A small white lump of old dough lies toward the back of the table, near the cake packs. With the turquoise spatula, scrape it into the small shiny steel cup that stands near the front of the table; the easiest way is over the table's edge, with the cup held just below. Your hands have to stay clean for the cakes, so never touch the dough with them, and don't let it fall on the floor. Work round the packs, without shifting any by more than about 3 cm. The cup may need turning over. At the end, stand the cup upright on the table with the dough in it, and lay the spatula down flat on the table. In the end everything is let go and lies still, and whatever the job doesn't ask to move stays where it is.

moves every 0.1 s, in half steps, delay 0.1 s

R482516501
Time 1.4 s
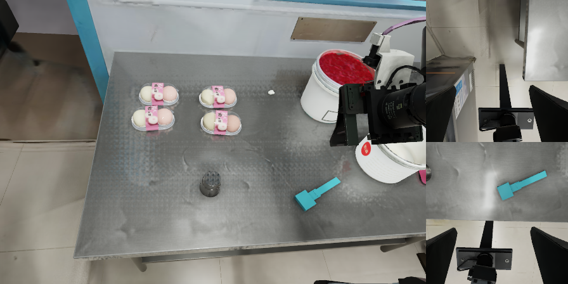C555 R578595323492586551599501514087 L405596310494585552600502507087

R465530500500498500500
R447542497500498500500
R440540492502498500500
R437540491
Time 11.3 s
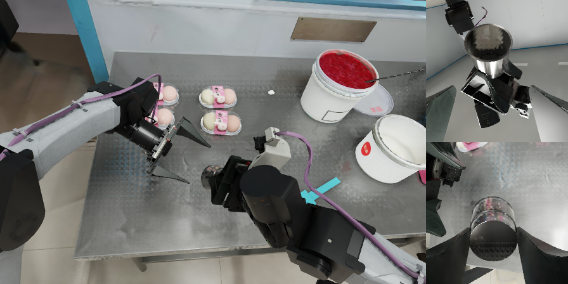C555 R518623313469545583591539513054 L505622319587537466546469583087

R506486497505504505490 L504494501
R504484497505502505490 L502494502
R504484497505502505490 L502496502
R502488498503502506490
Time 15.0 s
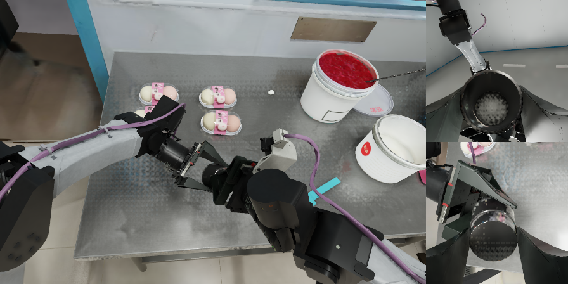C555 R518621312467542585589543513054 L519629313587537466545472585059

R503504504 L499486496
R503502504 L499486496
L499486496
L499486496
L499488496
L499488496
L499488496
L499488496
R502500502500502498535 L499488496
R502500502500502498535 L499490496
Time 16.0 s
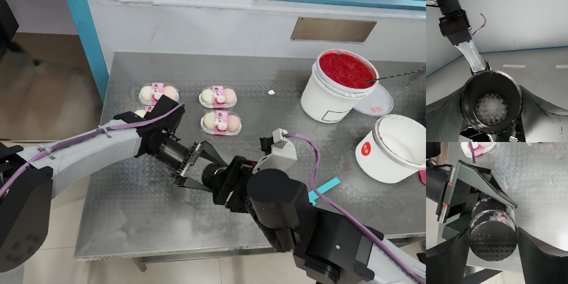C555 R518621312467542585589543513059 L519628313587536466545471584059

R502500502500500498523
R502492500 L504528509495496509490
R502492500 L504530509495496509490
R502492500 L504530509495496509490
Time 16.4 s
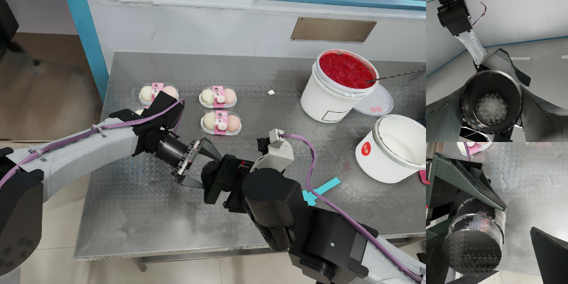C555 R518622313469544584590541512087 L518624311588532465546467583059

R502492500 L504528509495496509490
R502492500 L504528509495496509490
R500494500 L504528509495496509490
R505486485 L502528510497496509490
R509478470 L502524510499496506490
R513452457503502506500 L501520504506498509490
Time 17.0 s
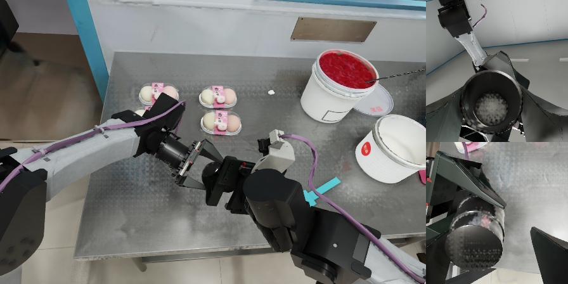C555 R520623311469545584591539512087 L519626312587534465546469583059

R510428452506504509500 L499514496514500510490
R504428467506506513500 L499512496516500507490
R504418487505508515500 L499510492528502509490
R506414499502510512500 L497510484537504514490
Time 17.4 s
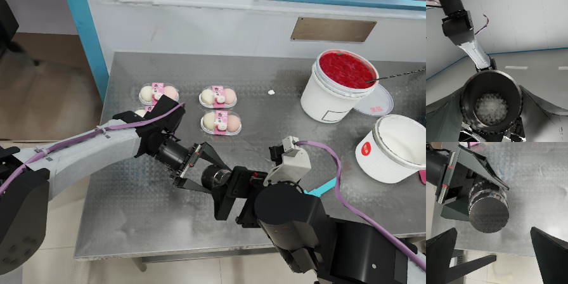C555 R523615304469546583592537514087 L518629312586539466546470584059

R500420502500508512500 L498506480537504512490
R521462515494514511500 L498498478543506513490
R545508523483522507500 L493494475547506514490
R542520521483520505500 L491490475543504513490
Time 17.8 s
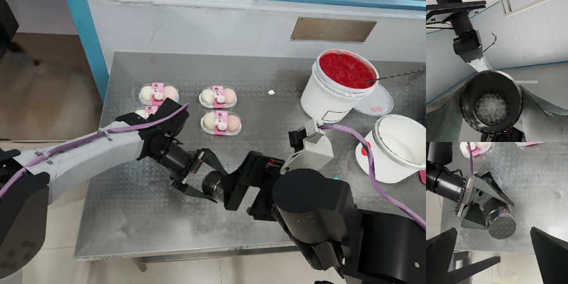C555 R527606305474547584592538508087 L519634310581551471551464578059

R537524516481516509469 L490494475541504513490
R542532517480516512469 L488498478539504513490
R550544518477518510483 L490502477541504515490
R528540507481510507500 L491496483534504510490
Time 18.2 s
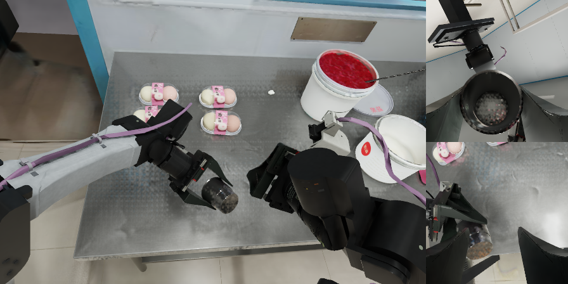C555 R538610310485554583592539491057 L518635307576561478555457571059

R527554505478508504500 L491494485534504510490
R537562512476512504500 L489496486537504512490
R551572515472516501500 L491498481541504513490
R530558507478508502500 L492492487534504508490
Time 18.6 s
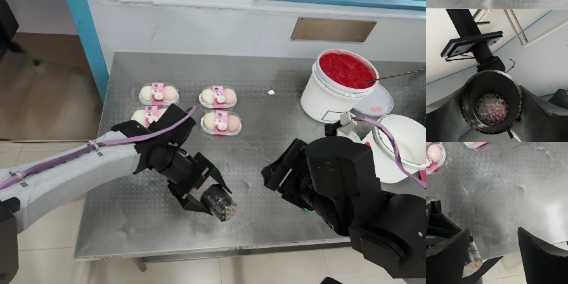C555 R546615313493561579589540478057 L518638304571569485560453564059

R530558507476506502500 L490492488534504510490
R539564511474510503500 L488496490537504512490
R551574515472514501500 L489498484541504515490
R530560507478506502500 L490492490534504510490
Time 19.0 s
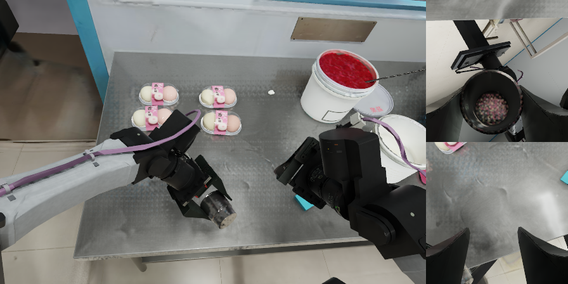C555 R556622316500569573586537464057 L518639302566575492564449557059

R528558509478506502500 L488492492534502510490
R537558514476510502500 L486498492537502512490
R552570519472516503500 L487500486539504515490
R533554512480508504500 L488494492532504510490
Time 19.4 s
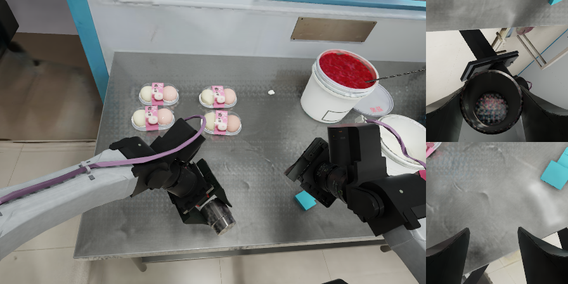C555 R564629319507577564582532453057 L518641299561579501569447549059

R531552513482508503500 L487492496534502510490
R539556515480510504500 L485496495537502512490
R554568519476516502500 L486498488541502515490
R533552512482510503500 L489492494533502512490
